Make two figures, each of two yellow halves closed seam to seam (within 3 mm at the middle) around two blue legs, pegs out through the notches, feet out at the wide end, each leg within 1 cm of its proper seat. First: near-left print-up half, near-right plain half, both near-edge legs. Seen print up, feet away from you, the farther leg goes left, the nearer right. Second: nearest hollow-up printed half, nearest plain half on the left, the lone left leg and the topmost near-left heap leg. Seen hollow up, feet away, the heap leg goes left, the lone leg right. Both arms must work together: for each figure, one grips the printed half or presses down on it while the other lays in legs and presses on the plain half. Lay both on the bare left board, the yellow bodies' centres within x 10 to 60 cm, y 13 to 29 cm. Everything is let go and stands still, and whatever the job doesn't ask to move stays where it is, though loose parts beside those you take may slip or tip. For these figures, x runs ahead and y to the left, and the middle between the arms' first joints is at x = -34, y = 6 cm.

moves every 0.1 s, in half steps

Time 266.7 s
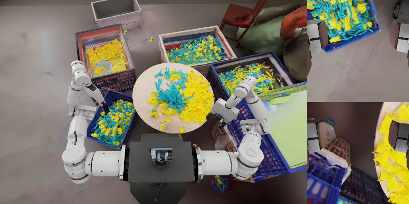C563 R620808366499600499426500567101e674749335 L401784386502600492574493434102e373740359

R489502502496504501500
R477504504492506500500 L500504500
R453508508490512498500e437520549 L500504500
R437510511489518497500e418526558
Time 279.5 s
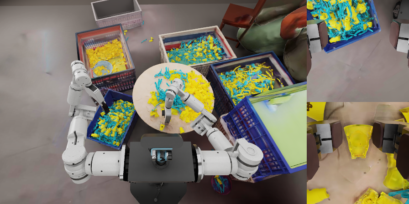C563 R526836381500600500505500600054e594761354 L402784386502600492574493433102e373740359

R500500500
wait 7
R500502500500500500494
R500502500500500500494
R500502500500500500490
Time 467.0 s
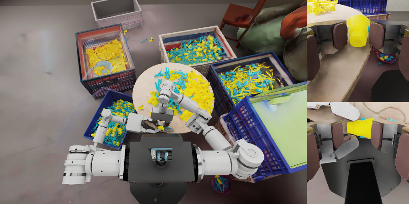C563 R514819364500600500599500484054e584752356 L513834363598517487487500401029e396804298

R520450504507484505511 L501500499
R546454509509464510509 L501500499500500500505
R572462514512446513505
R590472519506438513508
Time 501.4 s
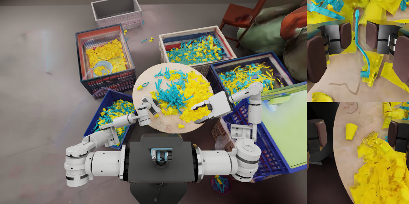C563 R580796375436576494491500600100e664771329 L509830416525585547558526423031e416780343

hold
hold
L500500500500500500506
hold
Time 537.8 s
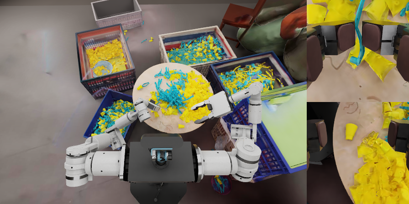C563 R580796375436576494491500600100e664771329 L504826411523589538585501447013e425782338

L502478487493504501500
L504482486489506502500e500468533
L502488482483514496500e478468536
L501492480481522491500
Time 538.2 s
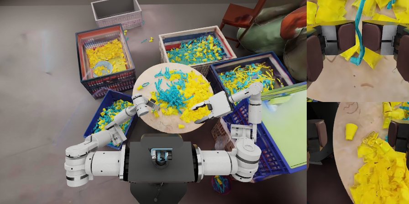C563 R580796375436576494491500600100e664771329 L505823406528592526579493439013e424778343

L497494481483526481500
L500494482487528474500e420504507
L497496484492526470500e407518492
L492498488496524466500
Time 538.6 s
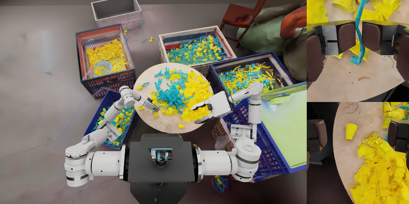C563 R580796375436576494491500600100e664771329 L506821402550586511561474425013e410779343

L492500488501520462500
L494502487503518462500
R487504501501502504500 L494504487508516461500
R473506503500504508500 L495504488510512461500
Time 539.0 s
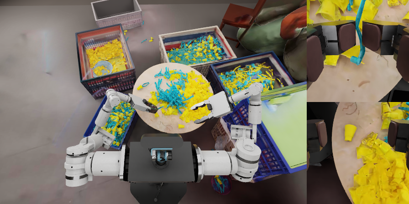C563 R579796375434575495492500600100e663773327 L506820399574567506539463416013e397789330

R453510502498506515492 L495504486513506461500
R438512502499506520492 L495504486516502461500
R423516502497508524493 L497504481520500463500
R413516505496508528491 L498500480523496463500
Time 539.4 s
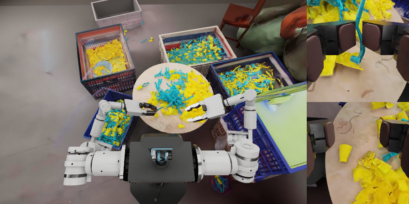C563 R565798377423564498498500600081e658782320 L506819397590542512527468409013e392800309

R409518504497508527495 L498498474526492466500
R408518502497508524491 L499500469526490469500
R408518502498508518496 L502500466523490474500
R406518504498510515491 L502502466521488478500
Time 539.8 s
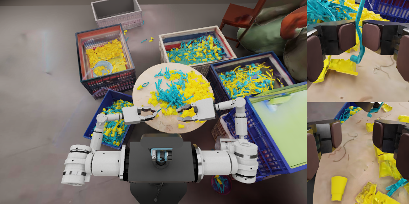C563 R546802379414551503504501600062e648793309 L507818391595518524527482406013e395805286

R408516502502514523500 L502502463519492483500
R411516503503516530492 L503504462515494487500
R421516499503518533482 L503502470512498489500
R429514499504520534492 L504502472510500491500
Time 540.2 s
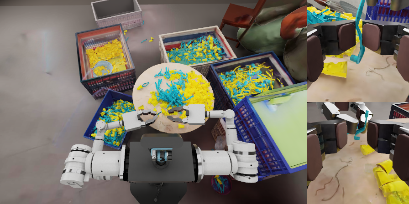C563 R528805380406532516516499599045e634803291 L507817385596505528529491405013e400806273

R446512497502516523509 L501500480509502492500
R461510495498512510500 L501500486506504492500
R480502499500506503500 L500502494
R493500498
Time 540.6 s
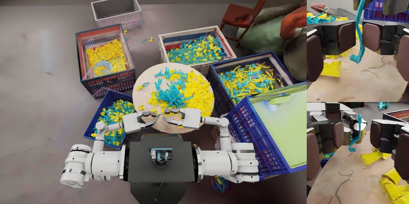C563 R522807380406524523524501597050e625806278 L507818382596500527527493404013e400806272

hold
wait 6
R491504502497502506491
R481506506494504508491
R477506507494502505492
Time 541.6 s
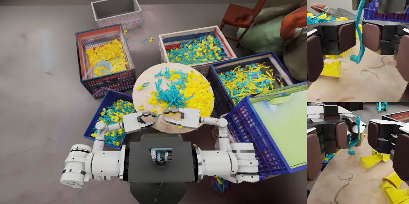C563 R519807381405522524525503597037e623806278 L508818382596500527527493404013e400806272

R478506506496502504490
R481504506
R480504505
R489502502
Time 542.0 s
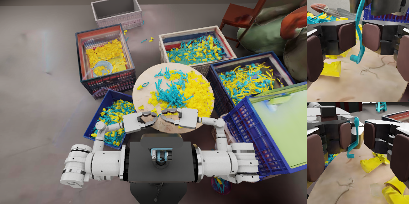C563 R516808382405521524526505596030e621806278 L508818382596500527527493404013e400806272

R496500501
hold
hold
hold
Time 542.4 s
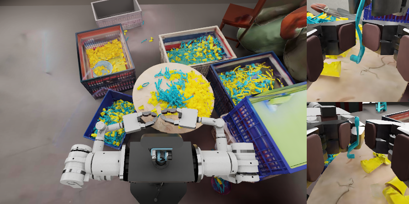C563 R516808382405521524526506596031e620806278 L508818382596500527527493404013e400806272

hold
hold
hold
hold
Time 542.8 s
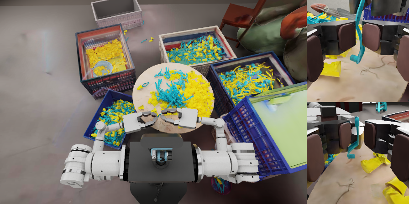C563 R516808382405521524526506596031e620806278 L508818382596500527527493404013e400806272

hold
hold
hold
hold
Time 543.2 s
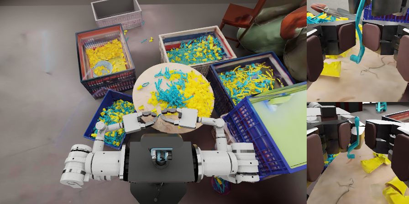C563 R516808382405521524526506596031e620806278 L508818382596500527527493404013e400806272

hold
hold
hold
hold
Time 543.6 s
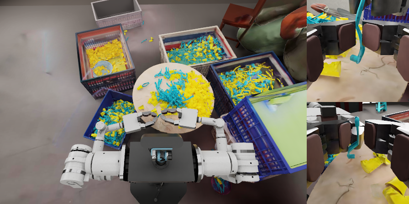C563 R516808382405521524526506596031e620806278 L508818382596500527527493404013e400806272

hold
hold
hold
hold
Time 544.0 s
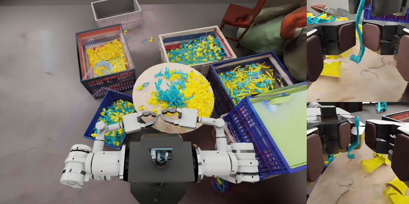C563 R516808382405521524526506596031e620806278 L508818382596500527527493404013e400806272

hold
hold
hold
hold
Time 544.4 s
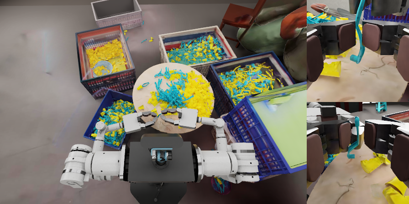C563 R516808382405521524526506596031e620806278 L508818382596500527527493404013e400806272

hold
hold
hold
hold
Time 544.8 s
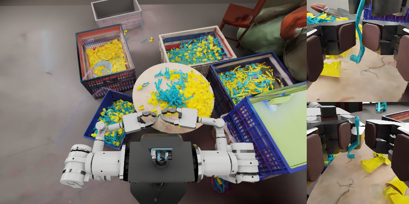C563 R516808382405521524526506596031e620806278 L508818382596500527527493404013e400806272

hold
hold
hold
hold
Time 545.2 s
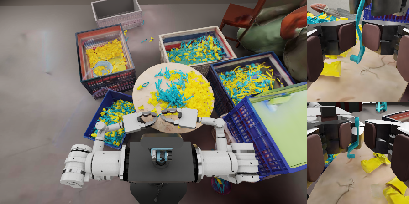C563 R516808382405521524526506596031e620806278 L508818382596500527527493404013e400806272

hold
hold
hold
hold
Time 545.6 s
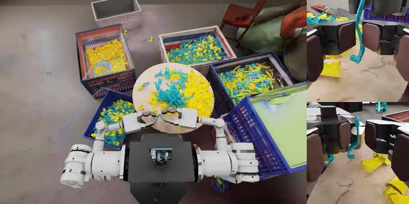C563 R516808382405521524526506596032e620806278 L508818382596500527527493404013e400806272

hold
hold
hold
hold
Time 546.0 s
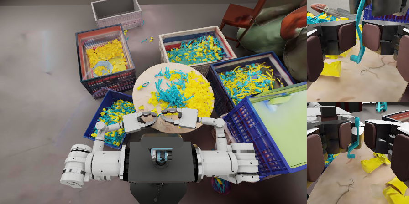C563 R516808382405521524526506596031e620806278 L508818382596500527527493404013e400806272

hold
hold
hold
hold
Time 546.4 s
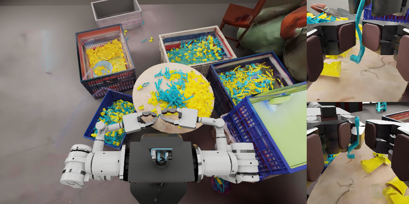C563 R516808382405521524526506596032e620806278 L508818382596500527527493404013e400806272

hold
hold
hold
hold
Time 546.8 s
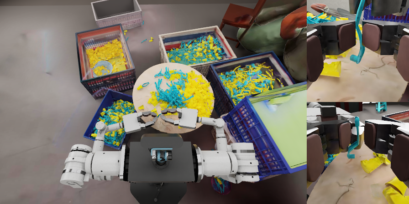C563 R516808382405521524526506596031e620806278 L508818382596500527527493404013e400806272

hold
hold
hold
hold
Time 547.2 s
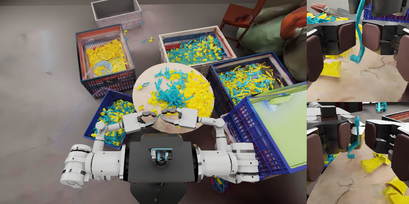C563 R516808382405521524526506596031e620806278 L508818382596500527527493404013e400806272

hold
hold
hold
hold
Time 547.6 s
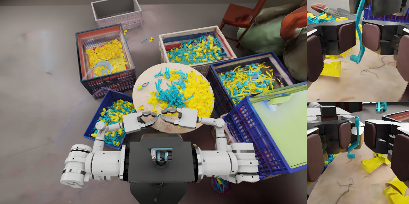C563 R516808382405521524526506596031e620806278 L508818382596500527527493404013e400806272

R492502500497502497500
R484504501493502495500
R483502502
R486502502
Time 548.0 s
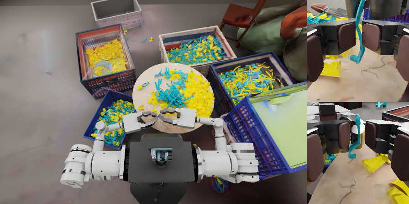C563 R513809382406524524527508596031e620806278 L508818382596500527527493404013e400806272

R491500502501500501492
R496500501500500500493
R494502500500500500490
R496500501500500500488
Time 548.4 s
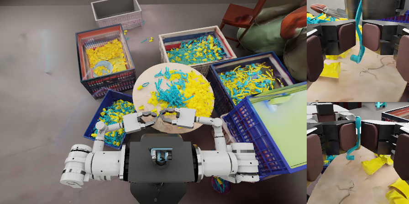C563 R512810383406524525527508596013e619806279 L508817381596500527526493404014e400806272

R496502501
R496502501
R496500501
R497500500
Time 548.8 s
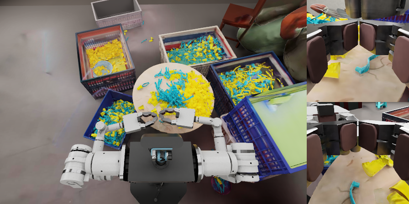C563 R511809383406523524527508596010e618806279 L508817381596500527526493404013e400806272

R497500500500500500507
hold
hold
hold
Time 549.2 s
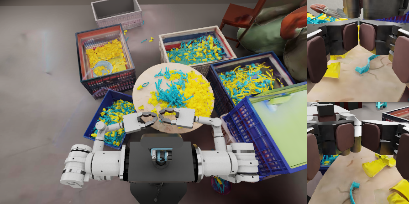C563 R511809383406523524527508596012e618806279 L508817381596500527526493404013e400806272

hold
hold
hold
hold
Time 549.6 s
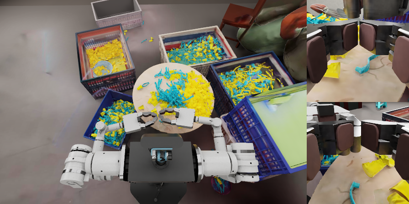C563 R511809383406523524527508596013e618806279 L508817381596500527526493404013e400806272

hold
hold
hold
hold
hold
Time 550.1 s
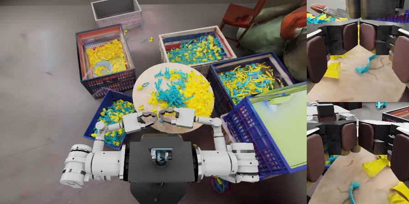C563 R511809383406523524527508596014e618806279 L508817381596500527526493404013e400806272

hold
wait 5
R507498499
R513494496
R522490494500500500510
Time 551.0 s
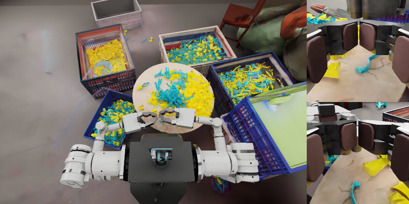C563 R512809383406523524526508596016e619806279 L508817381596500527526493404013e400806272

R529486493500500500510
R533486492493500504514
R536486492484498506510
R534490493466498510500 L500502500500506506500
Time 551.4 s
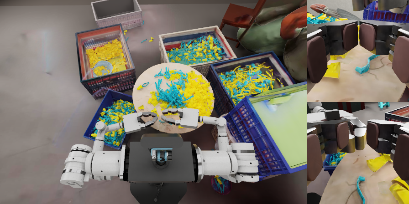C563 R518805380405522521525519595033e623806280 L508818382597501526526493404013e400806274

R531492496448498512500 L500504500500510508500
R531494496437504508500 L500508500502514514511
R531494496432508505500 L501512499503520521511
R529494493433514501500 L501514499504524526512
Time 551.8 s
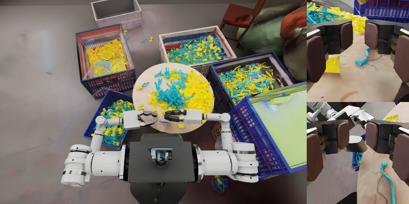C563 R524804379404524514527563573033e629804288 L508820381598513514515496401027e394805285

R527494494435518497500 L503514500504528529508
R527494491435518494500 L503516500504528529512
R527496494437516493500 L500514503504528529512
R527498494437514490500 L501512501504526526513
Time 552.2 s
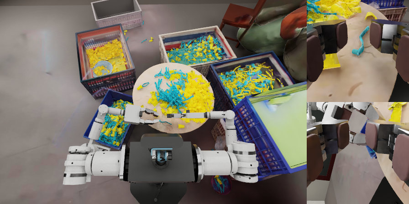C563 R530803377407535511536589529033e635802293 L509824380594532495495499400046e388800307

R527500494434512490500 L501510504504522523509
R529498496435518491500 L503506503503516516500
R530500497437524493500 L503504503504512513500
R530500494439528495500 L501502501501506507500
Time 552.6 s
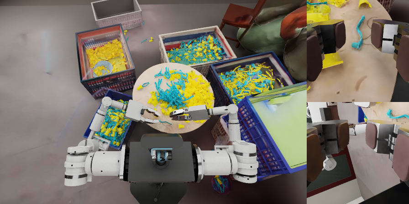C563 R536803376410544505542588477033e641799302 L509826380589543486484500401050e388794320

R529500493442534498500
R527502491442530496500
R526506493441526494500
R527504497439524493500
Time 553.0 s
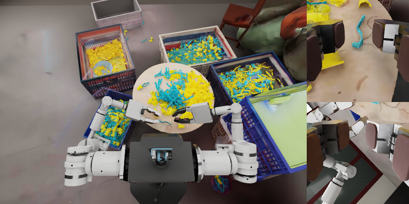C563 R541804374413549503534565432033e644797304 L509826381589544485484500401051e388794321

R527506494437524493500
R529506496439528493500
R527506494442532493500e525484510
R524506494451532496500e523494490
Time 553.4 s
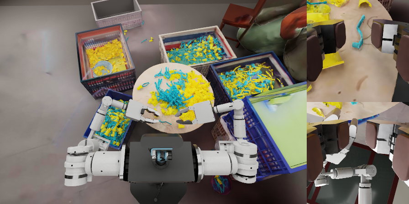C563 R546805373415553499520530407033e647794308 L509826381589544485484500401049e388793321

R524508494459532496500
R516504494473528497500
R510504496486522499500
R506502497493510501500
